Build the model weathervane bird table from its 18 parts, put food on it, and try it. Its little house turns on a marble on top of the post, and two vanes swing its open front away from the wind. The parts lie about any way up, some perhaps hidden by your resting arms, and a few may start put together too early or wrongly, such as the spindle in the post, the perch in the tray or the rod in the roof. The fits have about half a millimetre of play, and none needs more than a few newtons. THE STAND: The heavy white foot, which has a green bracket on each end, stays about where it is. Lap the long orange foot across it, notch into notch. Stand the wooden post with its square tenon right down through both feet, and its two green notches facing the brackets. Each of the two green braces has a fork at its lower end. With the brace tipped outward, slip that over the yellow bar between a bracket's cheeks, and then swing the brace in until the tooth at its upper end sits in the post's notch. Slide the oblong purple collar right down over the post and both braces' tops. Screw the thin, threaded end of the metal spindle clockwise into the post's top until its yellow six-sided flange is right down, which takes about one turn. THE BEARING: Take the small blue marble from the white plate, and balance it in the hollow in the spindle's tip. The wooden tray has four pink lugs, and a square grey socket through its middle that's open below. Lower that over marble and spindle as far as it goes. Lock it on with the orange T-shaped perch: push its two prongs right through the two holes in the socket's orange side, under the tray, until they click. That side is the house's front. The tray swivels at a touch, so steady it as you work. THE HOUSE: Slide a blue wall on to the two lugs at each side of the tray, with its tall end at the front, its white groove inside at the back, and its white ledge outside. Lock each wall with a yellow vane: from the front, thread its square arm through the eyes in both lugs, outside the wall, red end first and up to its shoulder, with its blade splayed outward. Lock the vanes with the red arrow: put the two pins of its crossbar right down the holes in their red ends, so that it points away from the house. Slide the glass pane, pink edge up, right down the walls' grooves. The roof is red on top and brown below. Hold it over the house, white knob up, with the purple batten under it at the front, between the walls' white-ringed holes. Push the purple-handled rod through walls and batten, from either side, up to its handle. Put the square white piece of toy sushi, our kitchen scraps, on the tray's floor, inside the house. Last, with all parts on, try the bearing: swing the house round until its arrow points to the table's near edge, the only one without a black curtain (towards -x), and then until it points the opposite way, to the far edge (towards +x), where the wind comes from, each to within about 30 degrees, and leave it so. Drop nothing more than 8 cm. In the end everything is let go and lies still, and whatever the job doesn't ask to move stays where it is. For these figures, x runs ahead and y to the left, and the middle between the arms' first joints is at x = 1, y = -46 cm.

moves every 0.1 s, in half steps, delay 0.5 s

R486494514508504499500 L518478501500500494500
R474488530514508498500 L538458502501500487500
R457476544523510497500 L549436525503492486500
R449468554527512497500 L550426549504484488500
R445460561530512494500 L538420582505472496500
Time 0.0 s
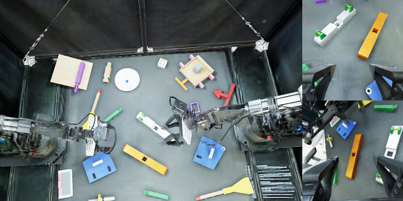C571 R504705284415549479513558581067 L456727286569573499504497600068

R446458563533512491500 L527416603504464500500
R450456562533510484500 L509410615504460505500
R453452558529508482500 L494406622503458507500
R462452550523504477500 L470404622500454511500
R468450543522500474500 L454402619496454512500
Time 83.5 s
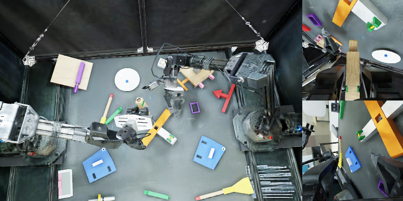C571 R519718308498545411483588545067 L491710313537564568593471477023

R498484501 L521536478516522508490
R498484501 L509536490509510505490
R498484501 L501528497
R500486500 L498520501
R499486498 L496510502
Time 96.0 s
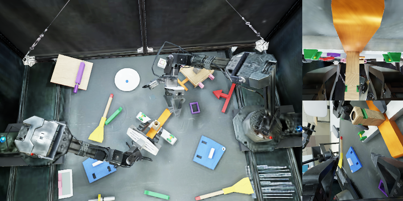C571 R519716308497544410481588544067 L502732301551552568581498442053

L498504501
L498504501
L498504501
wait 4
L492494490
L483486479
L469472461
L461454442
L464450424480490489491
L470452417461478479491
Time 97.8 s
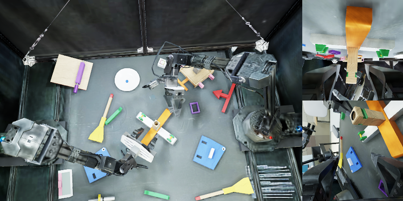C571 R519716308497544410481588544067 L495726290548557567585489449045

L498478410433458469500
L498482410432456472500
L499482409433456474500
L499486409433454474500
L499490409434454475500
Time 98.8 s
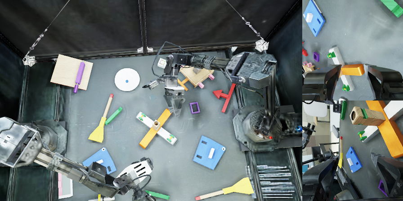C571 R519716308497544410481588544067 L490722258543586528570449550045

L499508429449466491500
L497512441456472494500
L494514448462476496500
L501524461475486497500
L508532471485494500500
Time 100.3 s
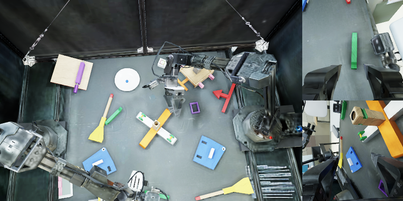C571 R519716308497544410481588544067 L491732233548587491520499598045

L504494490
L505494491
L504494494
L502496495
L500498496
L498498496
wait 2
L505510496
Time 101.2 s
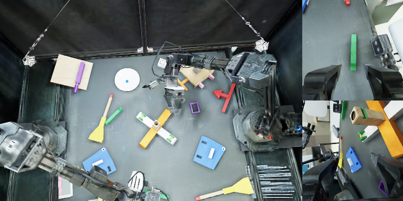C571 R519716308497544410481588544067 L491732232549587490521500598045

L513518495
L521526493
L524532496
L522534500
L520530502
L518524506
L515518505
L511512506
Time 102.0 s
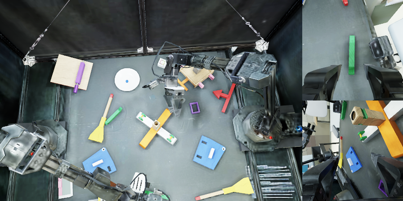C571 R519716308497544410481588544067 L494736230549587489522500598045

L509508505
L507504506
L505502507
L503500507
L502500506
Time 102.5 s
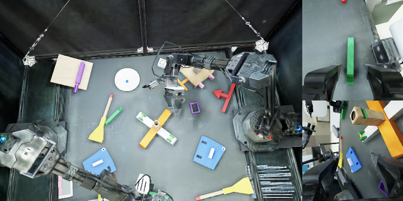C571 R519716308497544410481588544067 L497741229549587489522500598045

L502500506
L502500506
L503502507
L502500506
L502500506
L502500506
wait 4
L500502504
L500506504
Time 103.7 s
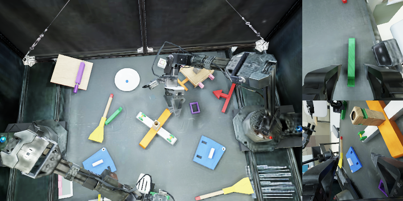C571 R519716308497544410481588544067 L498741230549586489522500598045

L499508503
L497512503
L496510502
L496512502
L496512502
L494512502
L494510502
L494512502
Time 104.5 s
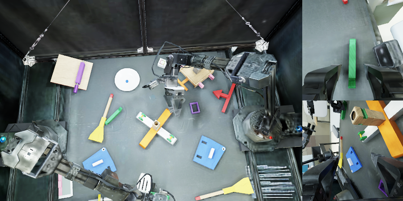C571 R519716308497544410481588544067 L498742230550586489521500598045

L493512503
L493514503
L493514503
L493514503
L493516503
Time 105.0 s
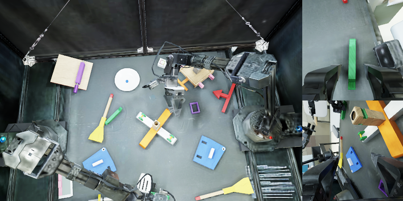C571 R519716308497544410481588544067 L498743230550586489521500598045

L493516503
L492514506
L491514504
L491514504
L490514506
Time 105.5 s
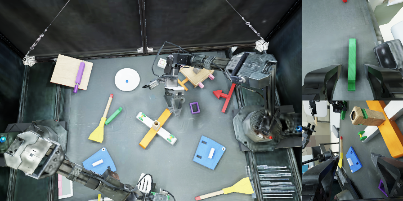C571 R519716308497544410481588544067 L499744230550586489521500598045

L490514506
L490514506
L490514506
L490512506
L490512506
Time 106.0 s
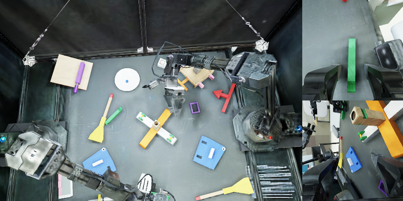C571 R519716308497544410481588544067 L499744230551586489521500598045

L490512506
L490512506
L490512506
L500500500500500500500
L500500500
L496504502
L496502502
L494504502
L496504502
L494504502501500502460
L496504502501500502460
L496504502501500502470
L496504502501500502488
L496502502501500502488
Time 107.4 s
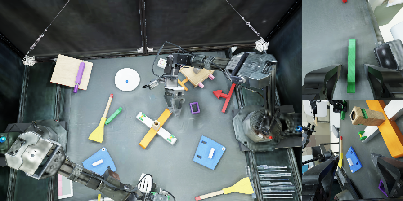C571 R519716308497544410481588544067 L499744230551585488521500598045

L497502503501500502488
L497504503
L496504502
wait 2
L497502503
L497502503
hold
L496504502
R493494505502496510500 L496486502
R489486509502494521500 L497470503
R483484518503488538500 L492442508498494501490
R477482523505486548500 L490418513494488500490
R472488531507484560500 L473406535483466505490
R466496533508480568500 L453414560474446511490
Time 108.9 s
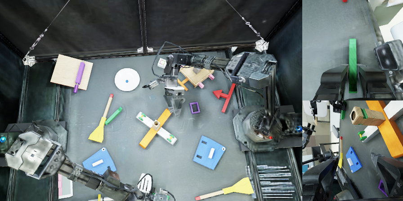C571 R519716308497544410480588544067 L499744230550586488521501598013

R464512534508482566500 L450428577469432515490
R468530533508484562500 L456438581466426516490
R471544529508486551500 L466450581464426517490
R475548528507488543500 L474458578463426515490
R481546521507490532500 L482462577463426515490
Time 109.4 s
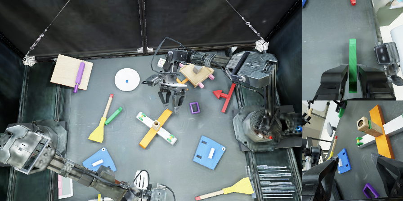C571 R514713312491545411442570541067 L493732236547588491502509600013

R485544517504492526500 L486466575463426515490
R488534513503496518500 L489470574463426515490
R492528512503498512500 L492472575460426514490
R493518509 L493472572460426514490
R496512506 L494470574460426512490
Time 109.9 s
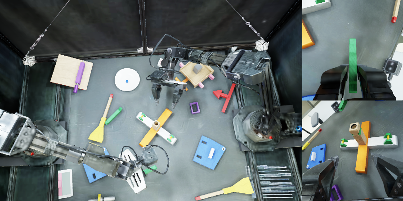C571 R509720317484546413414537535067 L486723254539592492445530578013

R497510503 L496472573460428512490
R498510505 L497472572457428511490
R499508503 L502476573457428511490
R498508505 L506476573456428509490
R498508505 L518478570456430508490
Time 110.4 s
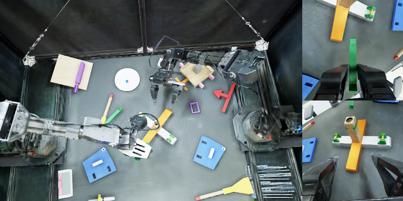C571 R508724318482546413410528533067 L485718271534593486410536523013

R498508505 L530480568456434508490
R499510503 L538494560457442507490
R499510503 L545502553461446505490
R499506503 L547510546467454505490
R499506503 L546514539471460503490
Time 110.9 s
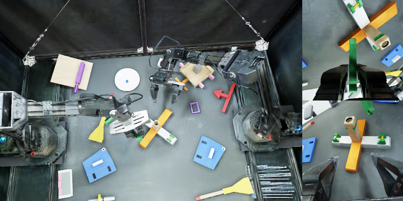C571 R507724318482546413410528533067 L485714289536590476412525459013

R498506505 L524520531481476501490
R501504502 L503522523491488499490
L495516515495496498490
L490518506
L494512500
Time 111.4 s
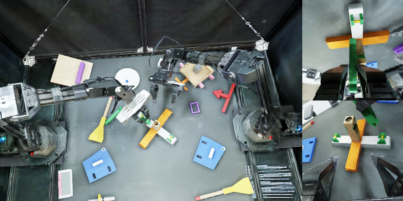C571 R507724319482546413410528533067 L493716301543585468436503423013

L497508497
L498504494
L498504494
L500504496
L500504494
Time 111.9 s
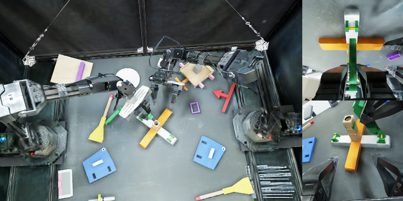C571 R507725319482546413410528534067 L493719305545583467440501420013

L498504496
L500504494
L498504496
L500504496
L498504496
L500504496
L500502496
L498504494
L498504494
L500502496
L500504494
L500500496
L500502496
L500502494
L498502496
L500500496
L500502496
L500504496
L500504494
L498508494497502499490
L498508496498500496490
L497512497496500495490
L497512497496500495490
L497510497
L498510494495500498490
L498508496
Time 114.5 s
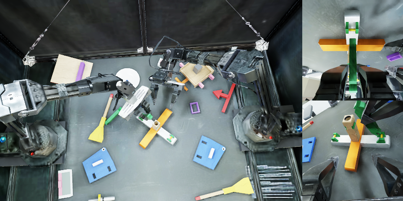C571 R507725319482546413410528534067 L493720305546582467440502420013

L498508494
L500506494
L498506496
L500504494
L498504494
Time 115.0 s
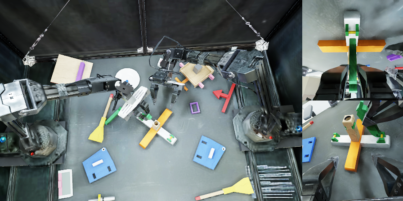C571 R507725319482546413410528534067 L492721305548581466440502420013

L498504494
L498504494
L500504494
L498504496
L501504497
L498504496
L500502496
L500504496
L498504496
L500502494
L500500496
L500502496
L500500496
hold
L500500496
L500502496
hold
L499502498
L499504498499502498490
L499504498
L498506501
L497504503
L498504501
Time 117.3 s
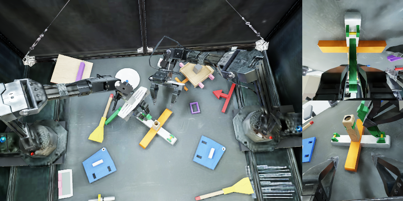C571 R507725319482546413410528534067 L492722305548580465440501420013

L498504501
hold
hold
hold
L500504500
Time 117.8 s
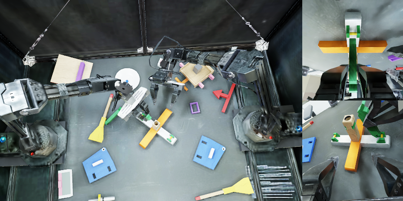C571 R507725319482546413410528534067 L492722305549580465440502420013

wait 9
L498500501502498499490
L499500503
L499500503
L498496501
L498496501
L499496503
L499496503
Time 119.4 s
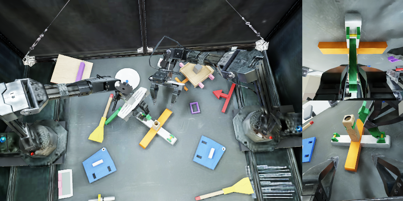C571 R507725319482546413410528534067 L492723305549580465440502420013

L500496500
L499496498
L498496501
L500494500
L500494500
L500494500
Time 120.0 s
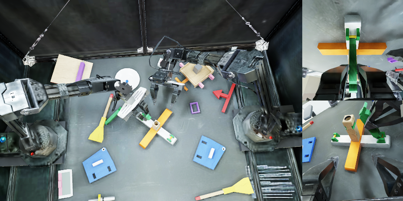C571 R507725319482546413410528534067 L492723306549580465440502420013

L500494500
L499496498
L500494500
L500494500
L500496500
L500494500
L500494500
L499496498
L501494502
L500494500
L500494500
L500494500
L500494500
L500494500
L500494500
L500494500
L500496500
L501496502
L503482492501502497490
L507468484503506497490
L507472486503506497490
L509478490
L507490501501500497490
L505500507499496498490
L504502509
L501508508
L497508510500498500490
L497510508
L500508504
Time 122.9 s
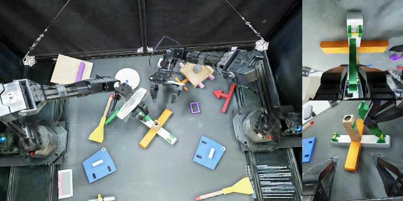C571 R507725319482546413410528534067 L491722304548580465439502421013

L499508503
L499508503
L499506503
L500506500
L498506501
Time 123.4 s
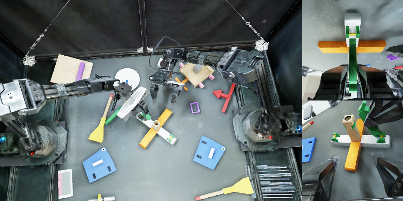C571 R507725319482546413410528534067 L492722305550580466440503420013

L500506500
L500504500
L500504500
L500504500
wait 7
L499504503
L497504503
L496504506
L495506504
L494504502
L496504502
L495506504
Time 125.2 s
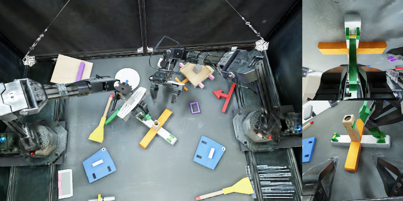C571 R507725319482546413410528534067 L491723306549580465440503420013

L493508505
L492512506
L500500500
L500500500
hold
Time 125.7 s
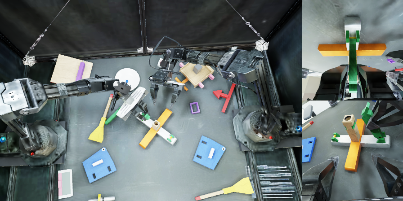C571 R507725319482546413410528534067 L491724306550580465440503420013

hold
L498504501
L499504503
L496506502
L495506504
L493508503
L493508505
L492510508
L492510506
L492510508
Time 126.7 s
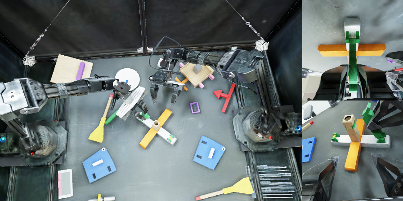C571 R507725319482546413410528534067 L490724307550579465440503420013

L492512506
L494508507
L497506503
L497504503
L496504502
L494506502
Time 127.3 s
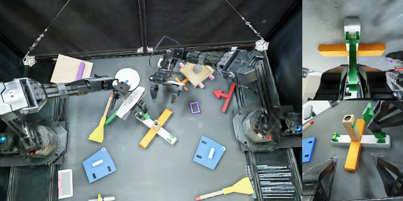C571 R507725319482546413410528534067 L490725307550579465440503420013

L497504503
L497506503
L496504502
L494506502
L494506502
L497504503
L494506502
L496504502
L497504503
L497504503
L497504503
L496504502
L496504502
L496504502
L496504502
L496504502
L496506502
L496504502
L500506500502498506490
L504506498507498512490
L506512498513500521490
L507512495520502527490
L507516495523502529490
L507518495523504529490
L501514497515504520490
L502514499514504518490
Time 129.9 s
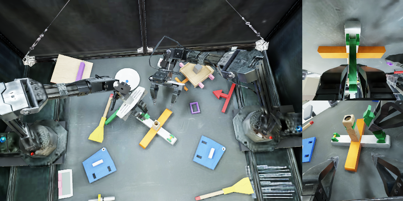C571 R507725319482546413410528534067 L490725307546583468441502419013

L501518497515502522490
L502518499518502523490
L502518499518502523490
L500514500514502518490
L499512503511500515490
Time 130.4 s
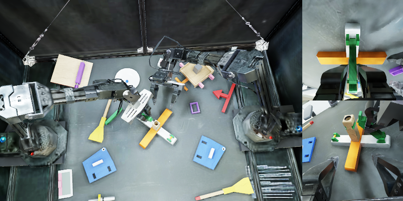C571 R507725319482546413410528534067 L492727305530593480440502420013

L497510503506500510490
L498508505506500508490
L497510503505500507490
L497510503
L499508503
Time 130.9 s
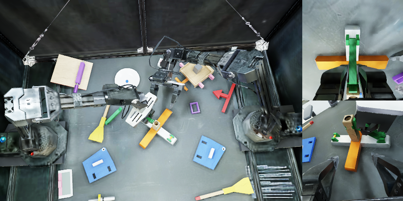C571 R507725319482546413410528534067 L493729305518598490440502420013

L497508503
L497508503
L497508503
L497510503
L497510503
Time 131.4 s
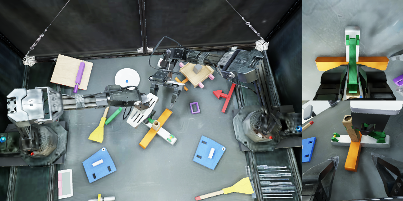C571 R507725319482546413410528534067 L493729305515598491440502420013

L497508503
L498506501501500502531
L498504501500500500531
L500500500500500500524
L503494501499500498505
L502494499
L502494499
L502494499
L502494499
L502494499
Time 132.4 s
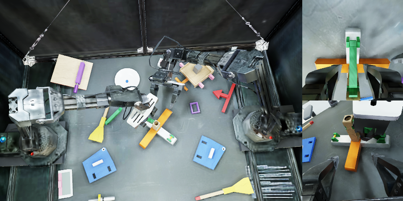C571 R507725319482546413410528534067 L493731305514599491439501420043

L502494499
L502494499
L502494499
L502494499
L502494499
L502494499
L502494499
L502494499
L502494499
L502496499
L502496499
L502496499
L502496499
L502494499
L502496499
L502496499
L502496499
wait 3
L499484503
L494468502
L492442506
L492424508
L463420520507520497500
L434424529514540492500
R486488502504502500476 L403432538518556492500
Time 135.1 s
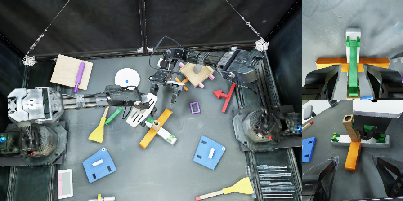C571 R507725319482546413410528534067 L492729305514599491439501421043

R476480504508504499476 L387444540522564495500
R450470505516508498487 L380450539524568496500
R428464504523510499500 L378452540525570498500
R399468501532514504500 L379452537525570503500
R380474502537518506500 L380454539526568505500
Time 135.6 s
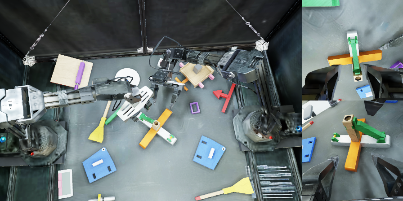C571 R507725319482546413410528534057 L483711308518598494423510437043

R370488504536522509500 L379456537525568507500
R370502504532522510500 L380458539523566510500
R383522505526522511500 L388460538522562512500
R395532502522520512500 L393462535522558512500
R416538500518516512500 L407470532519552514500
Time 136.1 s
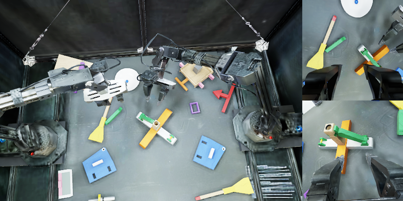C571 R491722322474561425416524549044 L456696317521598504403521492043

R429538497513514512500 L418474527514544514500
R451532490508508508500 L434482523512538513500
R463526483504504505500 L445486523509532511500
R475514480 L458492519507524512500
R480506482 L466496516505518511500
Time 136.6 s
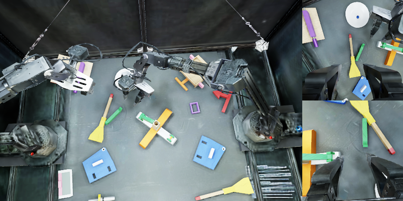C571 R468727324459572444424507565044 L431683325521597514411513544043

R484498487 L480498515501514508500
R487492490 L488500513500508506500
R488490492 L498502512
R488490492 L505504511
R490490491 L505506511
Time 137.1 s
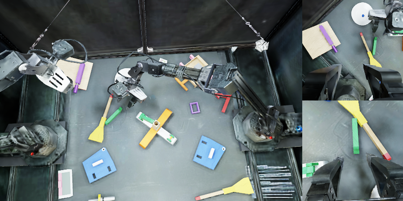C571 R462734322455573448426503567044 L418678328518597518424502565043

R489490489 L506508510
R490490491 L505508511
R490492491 L505508511
R491490489 L505508511
R490490491 L506508510
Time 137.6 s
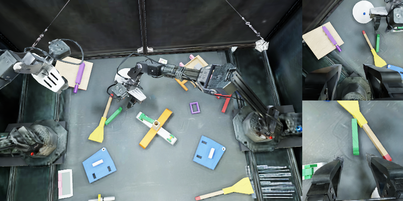C571 R462735322455573448426503568044 L416677328517597519427500568043

R490490491 L506508510
R490490491 L506508510
R492490490 L506508510
R491490489 L506508508
R492490490 L506508510
R491490489 L506506510
R490490491 L506508510
R492490490 L506508510
R492490490 L506508510
R492490490 L506506508
R492490490 L505506507
R492492490 L506506508
R490490491 L505508507
R490490491 L505506507
R490490491 L505506507
R492492492 L505506507
R495494493 L505506507
R495494493 L505506507
R493490494 L505504507
R495492493 L503504503
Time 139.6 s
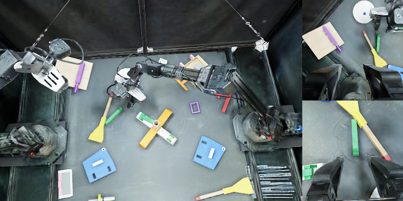C571 R461734322455573448426502567044 L416677329517597518427500568043

R493492494 L502504504
R494492496 L502502504
R486504486
R476512479 L502502504
R467522472498502501500 L503502503
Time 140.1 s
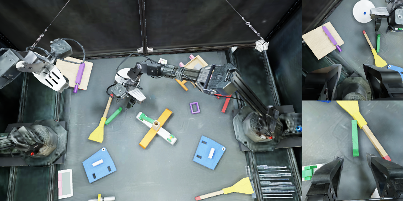C571 R461734322455573448426502568044 L417678329516597518427500568043

R464526470
R466524469
R470522469
R476514478
R480508482
R486504486
